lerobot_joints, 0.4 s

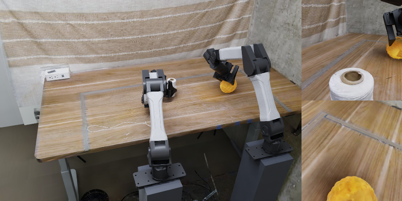R joints 6 128 102 -47 50 59, 479 -305 62, 27 -74 -61, -90 -43 12, 68. L joints -11 143 80 63 53 0, 536 6 36, 44 -90 0, -90 -44 -1, 47. Camera -654 472 832, 79 -23 -57, -28 -96 0
{"right_j1.pos": 6.0, "right_j2.pos": 127.7, "right_j3.pos": 102.1, "right_j4.pos": -46.9, "right_j5.pos": 50.2, "right_j6.pos": 59.0, "right_grip.pos": 92, "left_j1.pos": -11.2, "left_j2.pos": 143.4, "left_j3.pos": 80.5, "left_j4.pos": 63.3, "left_j5.pos": 53.1, "left_j6.pos": 0.1, "left_grip.pos": 64}

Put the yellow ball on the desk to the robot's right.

{"right_j1.pos": 6.7, "right_j2.pos": 125.4, "right_j3.pos": 102.0, "right_j4.pos": -43.3, "right_j5.pos": 48.6, "right_j6.pos": 60.0, "right_grip.pos": 100, "left_j1.pos": -11.2, "left_j2.pos": 143.4, "left_j3.pos": 80.5, "left_j4.pos": 63.3, "left_j5.pos": 53.1, "left_j6.pos": 0.1, "left_grip.pos": 54}
